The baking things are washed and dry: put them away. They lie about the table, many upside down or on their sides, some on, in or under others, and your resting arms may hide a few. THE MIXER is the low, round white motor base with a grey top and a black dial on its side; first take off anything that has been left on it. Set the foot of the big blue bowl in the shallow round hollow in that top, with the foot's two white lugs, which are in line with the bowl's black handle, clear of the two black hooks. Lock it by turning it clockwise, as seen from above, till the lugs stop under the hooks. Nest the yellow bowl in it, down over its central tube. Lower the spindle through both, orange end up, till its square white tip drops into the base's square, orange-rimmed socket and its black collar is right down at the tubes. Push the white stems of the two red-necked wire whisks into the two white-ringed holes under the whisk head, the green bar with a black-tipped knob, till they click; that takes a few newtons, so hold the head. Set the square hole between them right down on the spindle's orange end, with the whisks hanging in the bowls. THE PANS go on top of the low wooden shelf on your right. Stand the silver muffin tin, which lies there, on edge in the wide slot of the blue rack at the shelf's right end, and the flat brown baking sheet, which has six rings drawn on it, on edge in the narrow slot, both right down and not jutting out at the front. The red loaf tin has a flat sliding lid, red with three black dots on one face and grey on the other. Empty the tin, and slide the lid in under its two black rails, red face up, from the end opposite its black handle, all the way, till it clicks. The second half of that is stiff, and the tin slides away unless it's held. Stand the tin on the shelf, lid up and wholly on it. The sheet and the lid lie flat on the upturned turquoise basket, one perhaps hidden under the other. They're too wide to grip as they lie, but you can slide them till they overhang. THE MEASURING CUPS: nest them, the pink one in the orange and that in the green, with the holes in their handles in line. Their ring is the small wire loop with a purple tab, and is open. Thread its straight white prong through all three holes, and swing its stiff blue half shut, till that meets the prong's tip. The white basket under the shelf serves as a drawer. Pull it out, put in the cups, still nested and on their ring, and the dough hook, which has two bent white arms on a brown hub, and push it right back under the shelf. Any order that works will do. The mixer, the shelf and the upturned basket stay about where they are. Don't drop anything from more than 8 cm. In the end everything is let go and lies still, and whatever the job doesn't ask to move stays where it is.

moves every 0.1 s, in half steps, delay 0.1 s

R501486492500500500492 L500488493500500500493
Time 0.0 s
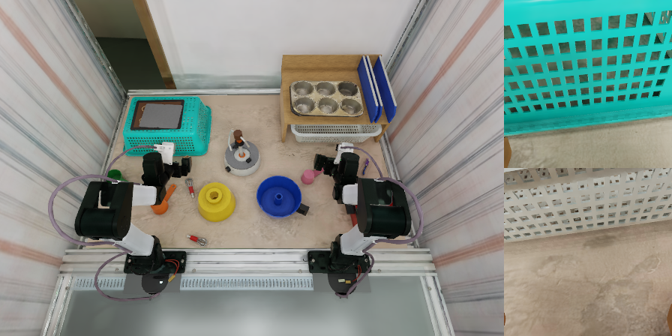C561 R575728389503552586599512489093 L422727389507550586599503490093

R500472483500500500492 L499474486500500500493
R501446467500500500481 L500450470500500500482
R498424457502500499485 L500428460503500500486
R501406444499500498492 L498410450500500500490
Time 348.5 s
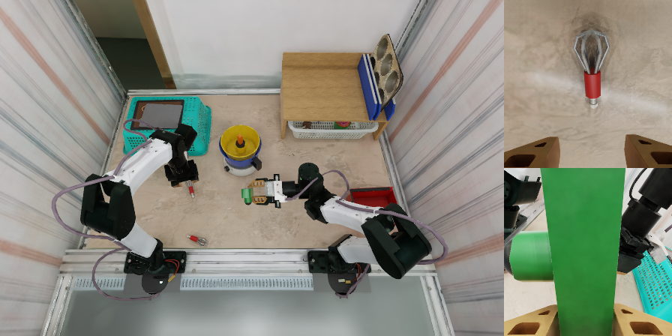C561 R494693337400510501497456590025 L439719356499600498596502528036

R496482505506500505490
R498486504505500504490
R500492503
R500496503
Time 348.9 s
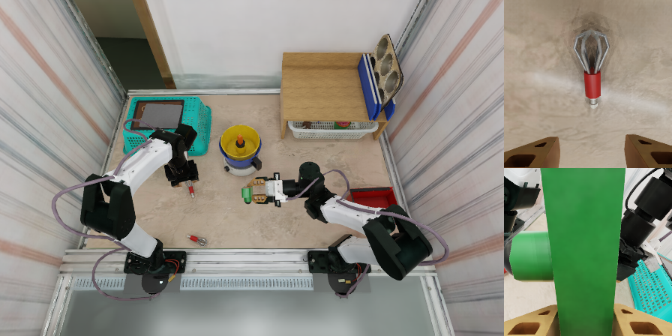C561 R494691337400507501497453588025 L439719356499600498596502528036

hold
hold
hold
hold
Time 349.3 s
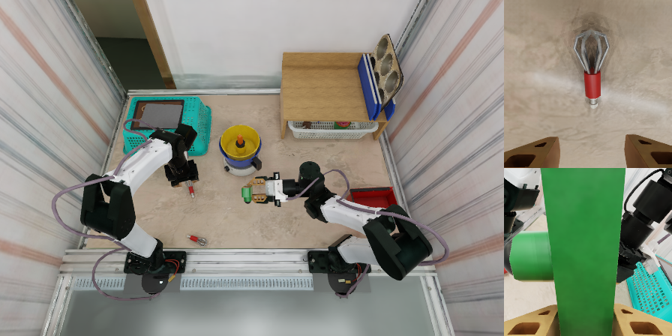C561 R494690337400507501497452588025 L439719356499600498596502528036

L501508509506500498500
L503514518510498497500
L505524531519496499500
L506536535524496499500
L501554522520494503500
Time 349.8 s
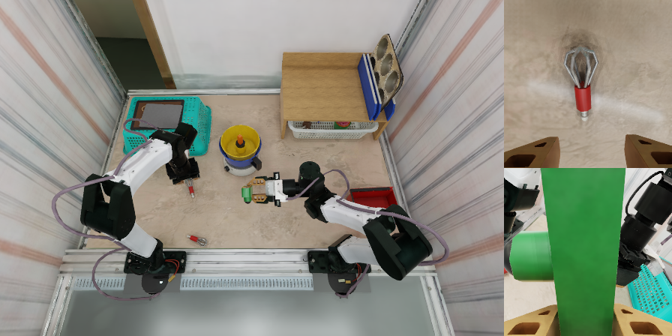C561 R494690337400507501497452588025 L440721360500600505596498529036

L498562511518494504500
L497560500511496505500
L497554492505498504500
L496544491
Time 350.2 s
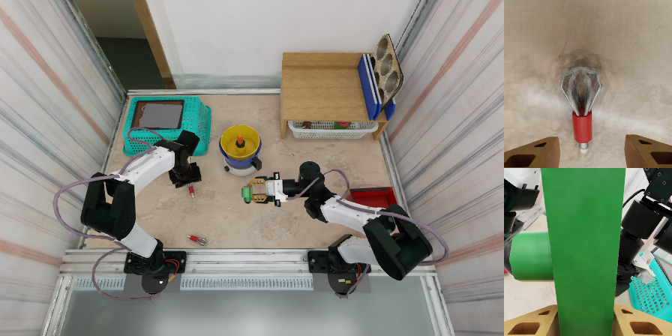C561 R494690337400507501497452588025 L440728360498600509595499530036

L496534491
L497536490
L497534492
L497536490
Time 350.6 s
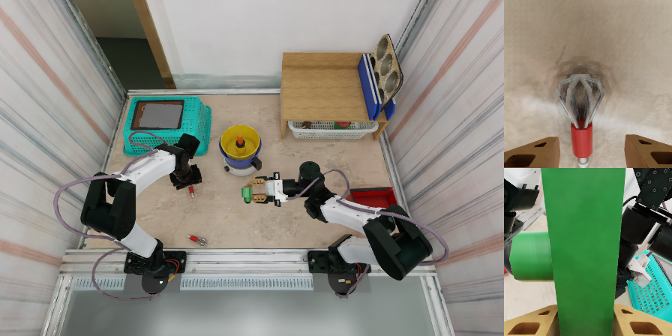C561 R494690337400507501497452588025 L440731361499599512595498531036

L494538485495500504500
L492538479492500506500
L491538477492500506500
L489538475490500507500
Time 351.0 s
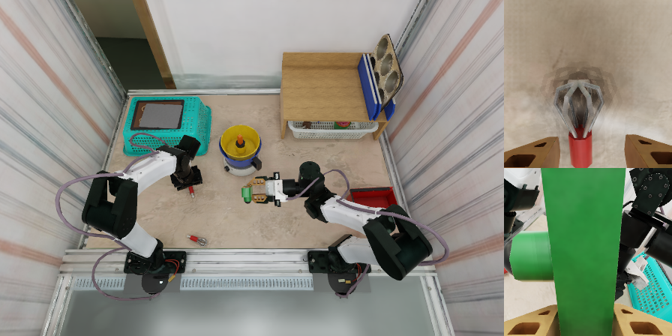C561 R494690337400507501497452588025 L440734361498599511595498531036

L491532477492500506500
L492528479494500505500
L493524480495500504500
L493522480495500504500
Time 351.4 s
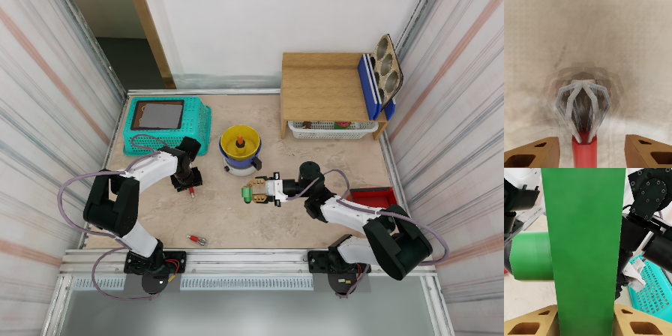C561 R494690337400507501497452588025 L439735360497599510595499531036

L494520482495500504500
L494520482495500504500
L494516485
L496512491
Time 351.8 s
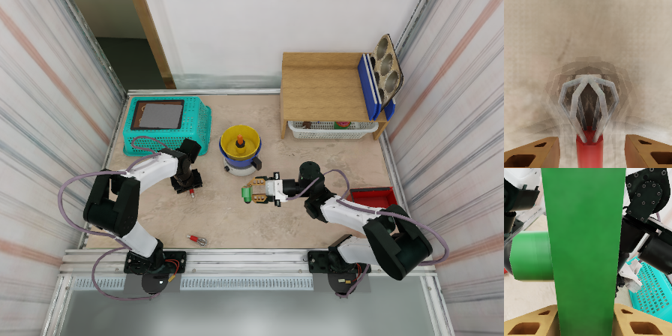C561 R494690337400507501497452588025 L439737359497600509595500530036

L498506497
hold
hold
hold
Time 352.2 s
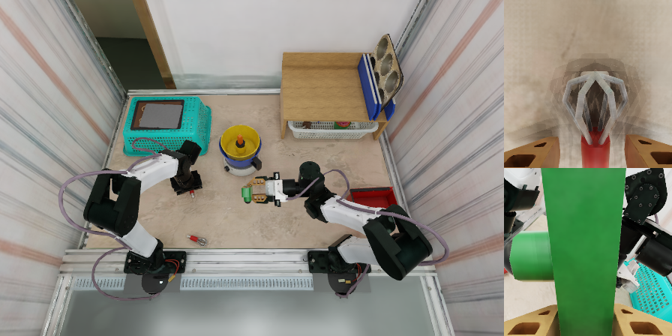C561 R494690337400507501497452588025 L438738358496600508595501531036

hold
L499500498498500501482
L500500500498500501482
L500500500500500500490
hold
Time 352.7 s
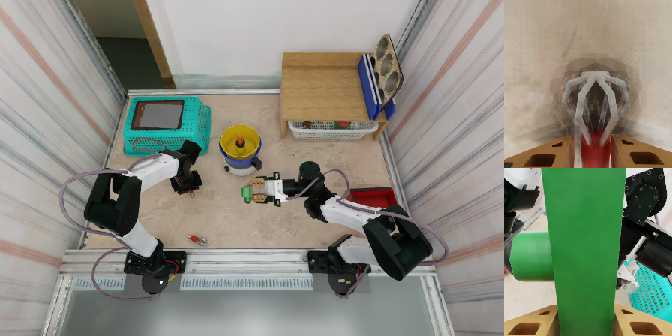C561 R494690337400507501497452588025 L438738358496600508595502531019

hold
hold
L501498502500500500482
L501498502500500500482
L501498502500500500486
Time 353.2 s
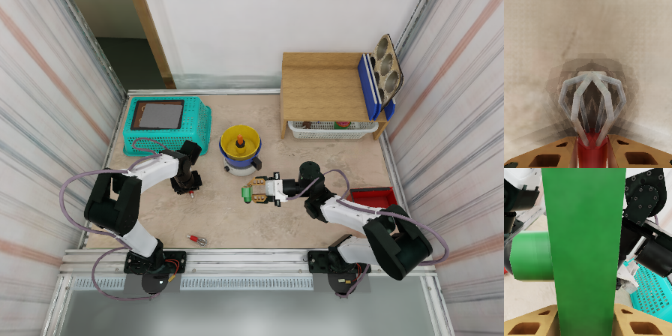C561 R494690337400507501497452588025 L438738358496600508595502531015

L501498502502500499487
L501498502502500499487
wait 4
L503486500
L502474499
L504450502500500497490
L506428501502502496490
L522406496509508481490
L535398487512514469490
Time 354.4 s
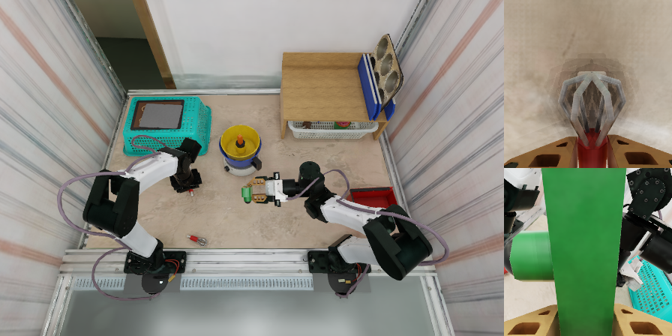C561 R494690337400507501497452588025 L439732359497599511595499531015

L548406475512522459490
L557414473511526455490
L563422471512530452490
L565426470512532449490
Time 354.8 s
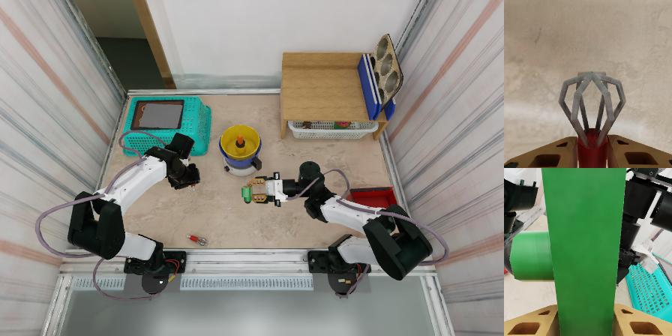C561 R494690337400507501497452588025 L444720357514597519596482524015

L566428469512532449490
L567430466514534448490
L565434467514532448490
L566430472517532445490
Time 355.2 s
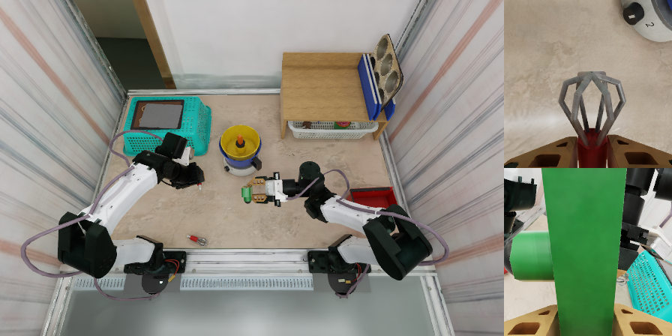C561 R494690337400507501497452588025 L453710354537590522591460510015

L568424478520532443490
L569418482523532443490
L570414484525534442490
L571412482526534441490
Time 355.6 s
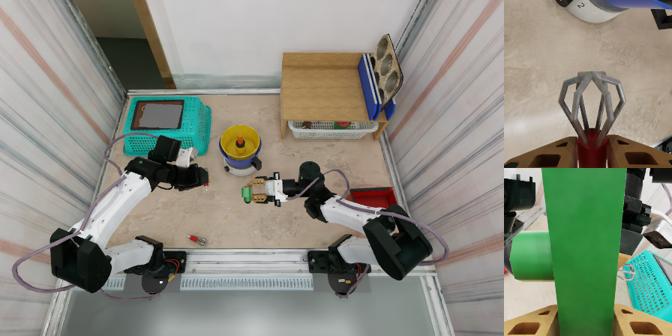C561 R494690337400507501497452588025 L461702350558578522580441498015

L570410481528534440490
L570406481530534439490
L570400481530532439490
L571396478530532439490
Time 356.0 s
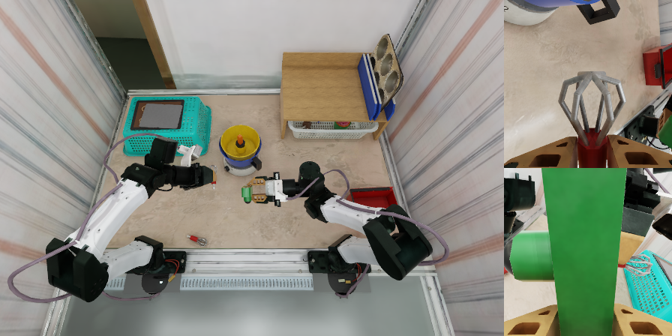C561 R494690337400507501497452588025 L470693348579558521561423482015

L571394475530534439490
L567392473531534438490
L563390474531534438490
L562386472533534436490
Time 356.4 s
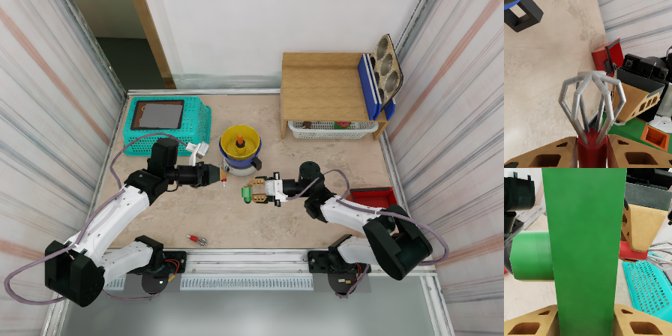C561 R494690337400507501497452588025 L479684345592536515539413470015

L563382471534532438490
L568386470535530442490
L558410477528524457490
L542434486522516469490
